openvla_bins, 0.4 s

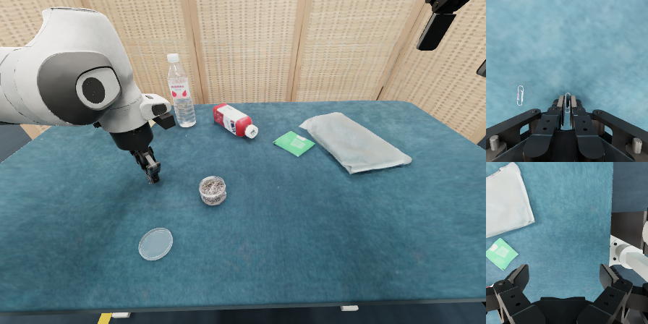R 235 -119 213, 1 73 69, -2 69 -72, 85. L -230 34 491, 2 74 67, 71 46 -53, 7. Camera 368, -1 -75 -66

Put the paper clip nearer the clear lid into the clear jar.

128 128 128 128 128 128 255 135 113 111 128 128 128 0
